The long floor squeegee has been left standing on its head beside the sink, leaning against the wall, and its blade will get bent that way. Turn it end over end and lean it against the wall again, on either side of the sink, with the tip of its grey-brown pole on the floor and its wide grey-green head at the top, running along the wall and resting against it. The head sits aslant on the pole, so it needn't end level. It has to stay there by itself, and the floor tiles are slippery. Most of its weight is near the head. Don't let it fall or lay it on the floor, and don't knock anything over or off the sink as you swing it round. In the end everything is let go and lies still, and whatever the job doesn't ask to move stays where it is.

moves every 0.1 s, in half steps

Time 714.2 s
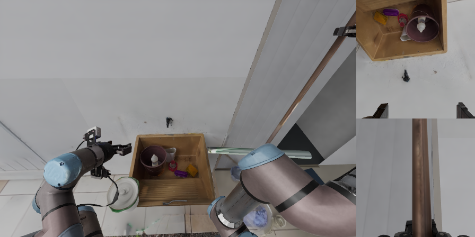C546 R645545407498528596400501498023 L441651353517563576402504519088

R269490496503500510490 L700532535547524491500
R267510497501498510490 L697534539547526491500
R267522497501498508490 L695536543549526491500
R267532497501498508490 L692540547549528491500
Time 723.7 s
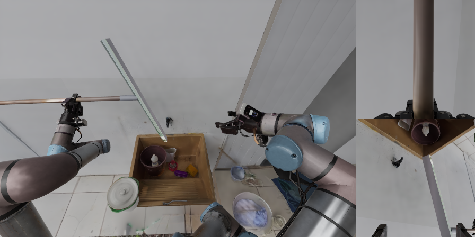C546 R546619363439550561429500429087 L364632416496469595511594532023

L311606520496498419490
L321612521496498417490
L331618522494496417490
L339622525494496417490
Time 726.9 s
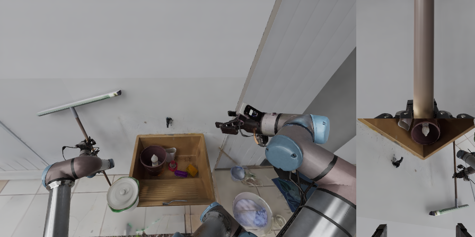C546 R546619363439550561429500429087 L309774453467517593594502533023

L500508498
L500504498
hold
hold
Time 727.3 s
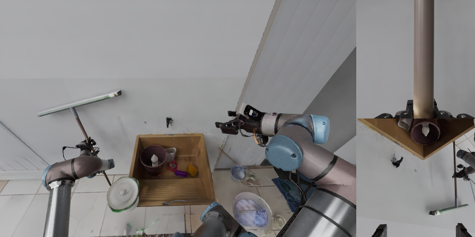C546 R546619363439550561429500429087 L309775452467518593594502533023

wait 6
L498496502
L498498504
L497498506
L497500506
L499504506
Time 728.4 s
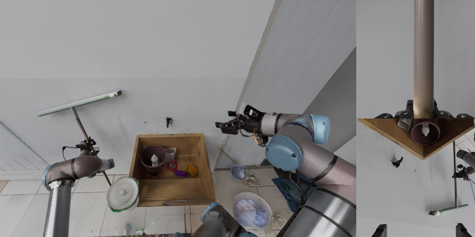C546 R546619363439550561429500429087 L309775453467517593594502533023

L499508506
L499510506
L499512506
L499512506
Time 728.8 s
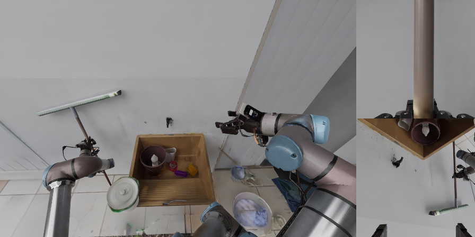C546 R546619363439550561429500429087 L309775454467517593594502533023

L499512506
L499514506
L499514506
L501514506
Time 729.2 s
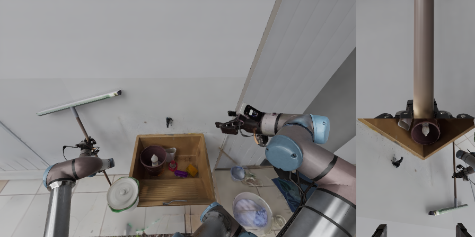C546 R546619363439550561429500429087 L309775455467517593594502533023

L501514506
L501512506
L499512506
L499512506
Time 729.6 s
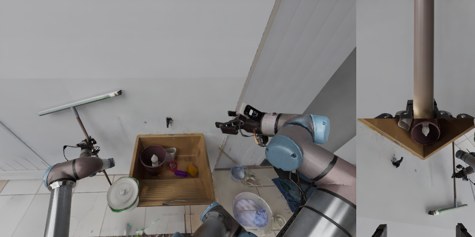C546 R546619363439550561429500429087 L309776456467517593594502533023

L499514506500500502490
L499514506
L499514506
L500514504
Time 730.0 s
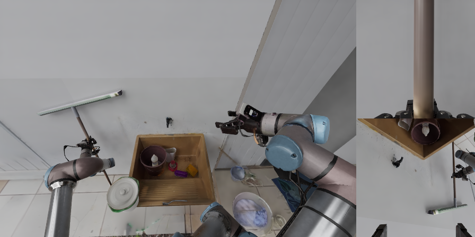C546 R546619363439550561429500429087 L309776456467517593594502533023

L500512504
L500512504
L500512504
L502514504
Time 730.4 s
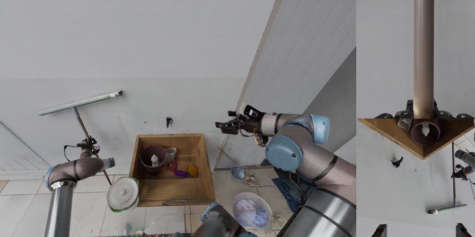C546 R546619363439550561429500429087 L308777457467517593594503533023

L502514502
L502516502
L500516500
L500516500
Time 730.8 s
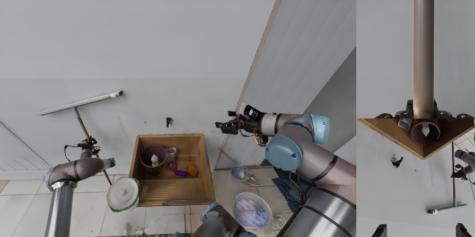C546 R546619363439550561429500429087 L308777457467517593594503533023

L500518498
L500518498
L500518498
L500516498
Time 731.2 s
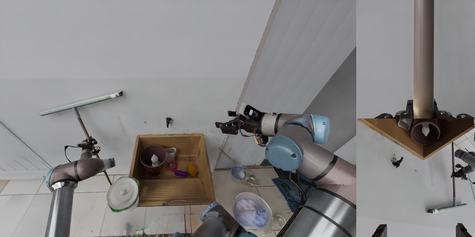C546 R546619363439550561429500429087 L308779457467517593594503533023

L500516498
L500516498
L500516498
L500518498
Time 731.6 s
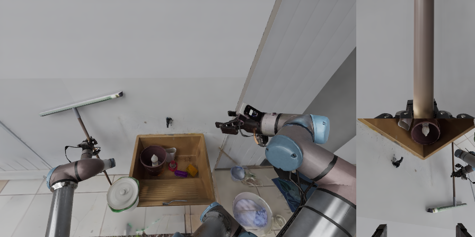C546 R546619363439550561429500429087 L308779457467517593594503533023

L500518498
L500518498
L500518498
L500516498
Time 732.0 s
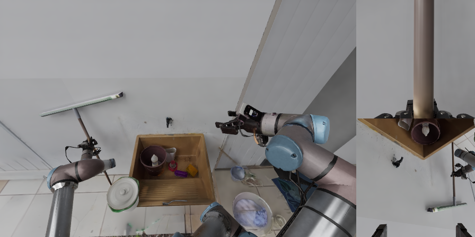C546 R546619363439550561429500429087 L308781457467517593594503533023

L500516498
L500516498
L500516498
L500518498
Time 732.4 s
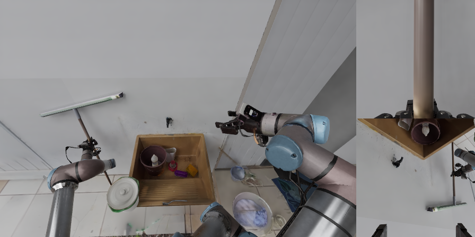C546 R546619363439550561429500429087 L308781457467517593594503533023

L500518498
L500518498
L500520498
L500500500500500500490
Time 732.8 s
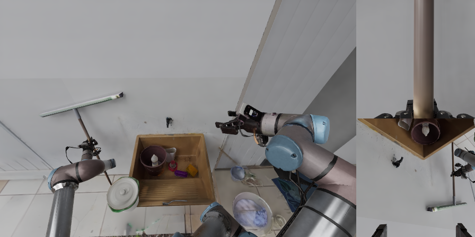C546 R546619363439550561429500429087 L308782458467516593594503533023

hold
L500498500
hold
hold
hold
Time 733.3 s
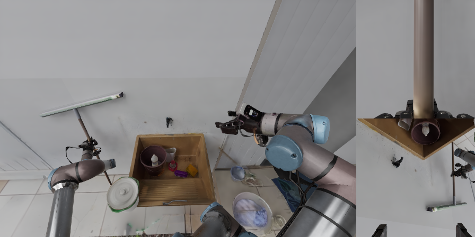C546 R546619363439550561429500429087 L308781458467516593594503533023

hold
hold
hold
hold
L500502500500500500534
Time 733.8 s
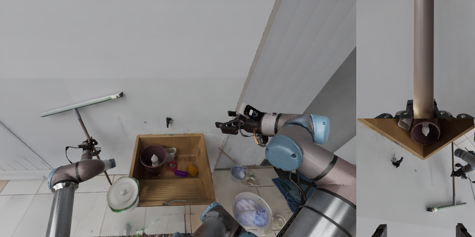C546 R546619363439550561429500429087 L308781458467516593594503533023

L500502500500500500534
L500500500500500500534
L500500498500500500534
L500502498500500500529
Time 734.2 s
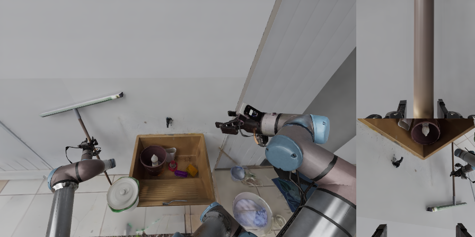C546 R546619363439550561429500429087 L308781458467516593594503533050

L500502498500500500514
hold
hold
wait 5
L505498486500500500530
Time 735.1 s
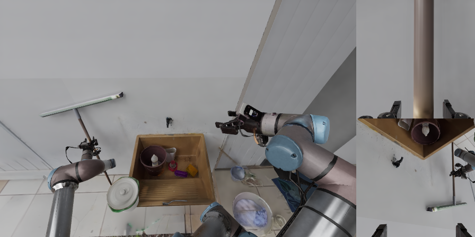C546 R546619363439550561429500429087 L308781458467516593594503533057

L511494471500500500530
L520484442502500500530
L526470420502502500530
L533450389510506501519
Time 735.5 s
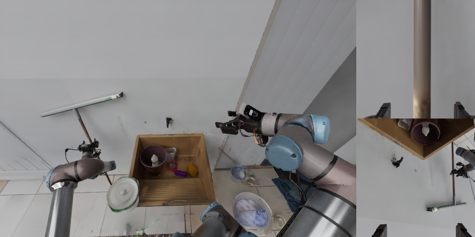C546 R546619363439550561429500429087 L310781453467516593594503533083

L535434365518512500505
L534410353528518499500
L531392346534522499500
L524386360532520499500
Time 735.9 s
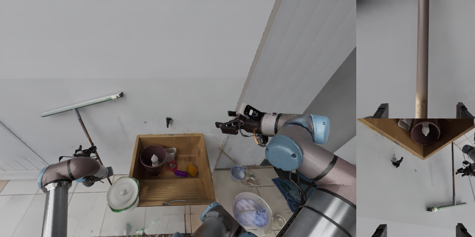C546 R546619363439550561429500429087 L315771435473507596596499527087

L518384375528518501500
L511400403520514500500
L505414424514508501500
L503440452508506501500
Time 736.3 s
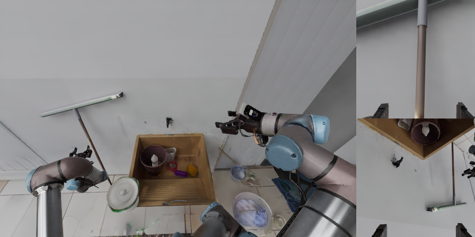C546 R546619363439550561429500429087 L316760422479498598598497521087

L499460470
L500476484
L499486492
L498490498
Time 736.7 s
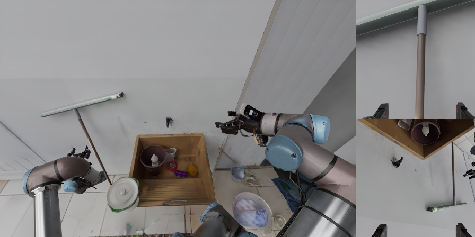C546 R546619363439550561429500429087 L316756419480497598598497520087

L498494500
L498494500
hold
hold
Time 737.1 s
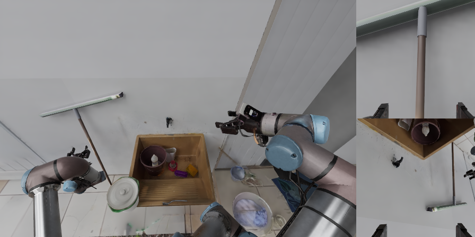C546 R546619363439550561429500429087 L316755419480496598598497519087

hold
hold
hold
hold
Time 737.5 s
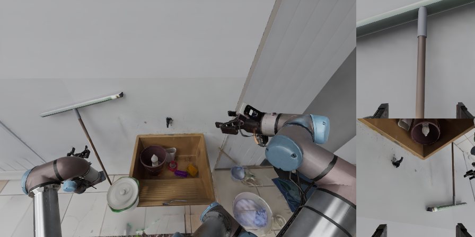C546 R546619363439550561429500429087 L316755419480496598598497519087

hold
hold
hold
hold
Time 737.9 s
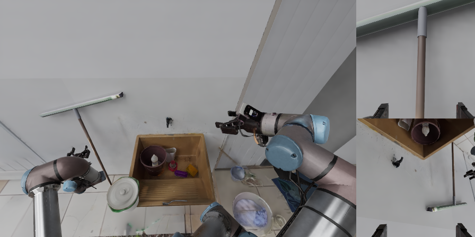C546 R546619363439550561429500429087 L316755419480496598598497519087

hold
hold
hold
hold
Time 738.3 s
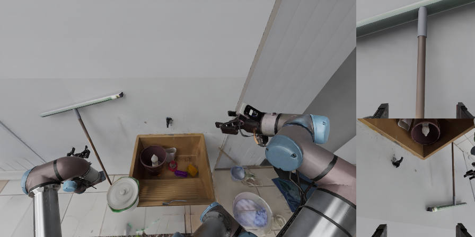C546 R546619363439550561429500429087 L316755419480496598598497519087

done
